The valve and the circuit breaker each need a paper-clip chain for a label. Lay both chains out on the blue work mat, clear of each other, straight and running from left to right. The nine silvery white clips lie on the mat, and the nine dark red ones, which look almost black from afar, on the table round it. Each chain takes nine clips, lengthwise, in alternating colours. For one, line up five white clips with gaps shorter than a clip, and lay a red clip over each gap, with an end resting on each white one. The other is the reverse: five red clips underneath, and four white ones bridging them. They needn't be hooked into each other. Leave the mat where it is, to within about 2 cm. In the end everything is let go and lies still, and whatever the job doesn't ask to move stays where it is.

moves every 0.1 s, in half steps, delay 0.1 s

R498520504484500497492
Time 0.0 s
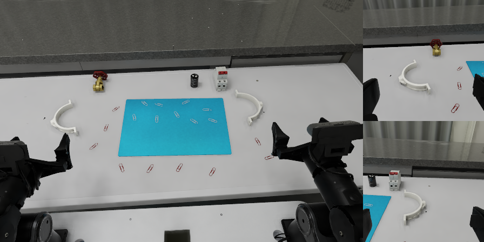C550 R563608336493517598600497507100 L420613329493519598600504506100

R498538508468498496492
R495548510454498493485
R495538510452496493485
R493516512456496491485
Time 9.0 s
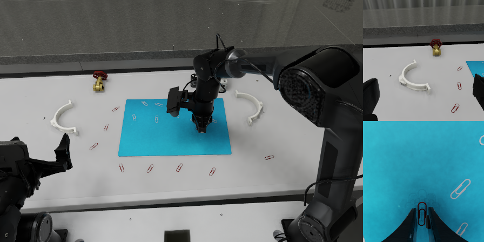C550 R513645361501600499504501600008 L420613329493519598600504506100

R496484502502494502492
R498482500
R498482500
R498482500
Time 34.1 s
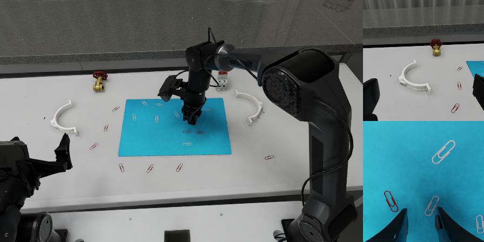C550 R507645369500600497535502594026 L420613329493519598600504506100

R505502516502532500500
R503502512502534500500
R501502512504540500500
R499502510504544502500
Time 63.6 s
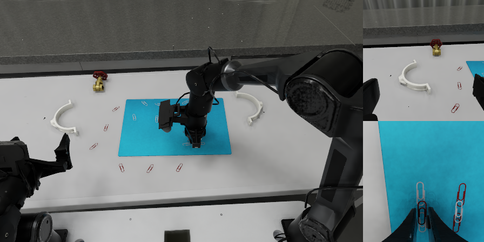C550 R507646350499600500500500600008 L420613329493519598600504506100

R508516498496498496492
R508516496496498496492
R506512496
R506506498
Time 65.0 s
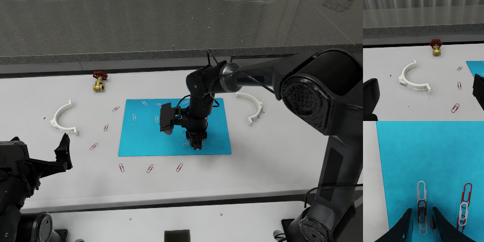C550 R508648350500600498500502600016 L420613329493519598600504506100

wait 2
R500484500
R500468500
R486458525500514502511
R475452553500528504511
R474458557502530504505
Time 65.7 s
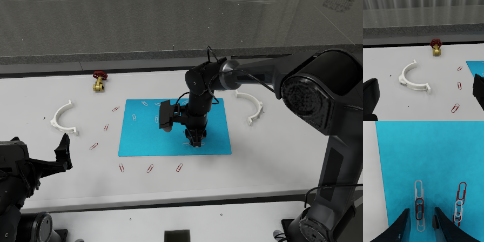C550 R507645352500600499502501600023 L420613329493519598600504506100

R474474559500538502500
R470480562498544502500
R468482568498552502500
R470484568500554502500
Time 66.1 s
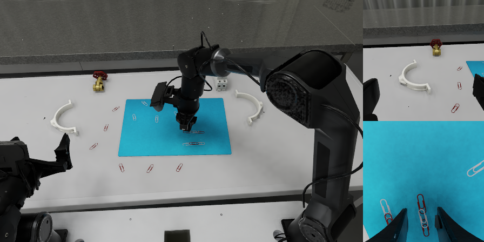C550 R502643363499600499522501598026 L420613329493519598600504506100

R474486561502554504500
R479488551502550504500
R486484535502536504500
R486484531502534504500
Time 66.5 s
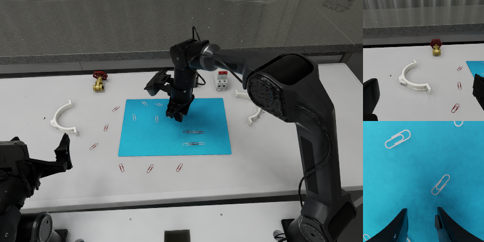C550 R497644372499600499548501588026 L420613329493519598600504506100

R488484529502534504500
R488482527504534504500
R491482523504536504500
R491482521504536504500
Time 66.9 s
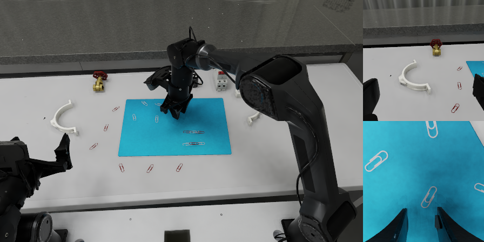C550 R496646376498600499562502578026 L420613329493519598600504506100

R491482519504536504500
R493482518504540504500
R493482516506546506500
R493480514506550506500
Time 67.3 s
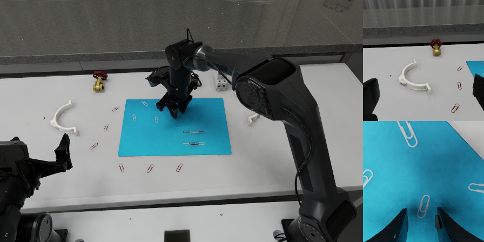C550 R495648378499600499576502564026 L420613329493519598600504506100

R493480512506552506500
R491478509506536506500
R491478509508520506500
R494478508508506504500
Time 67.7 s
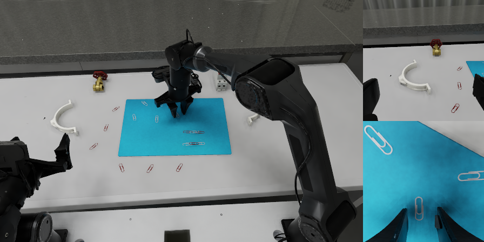C550 R496648379498600499590502544026 L420613329493519598600504506100

R494476508508504504500
R494474508508502504500
R492474507508502504500
R494476508506500504500
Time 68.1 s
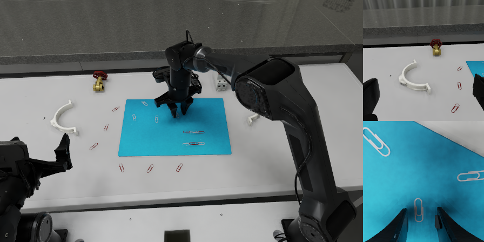C550 R496648379498600499590502543026 L420613329493519598600504506100

R494478506506500502500
R494484504
R496490502
R496494502
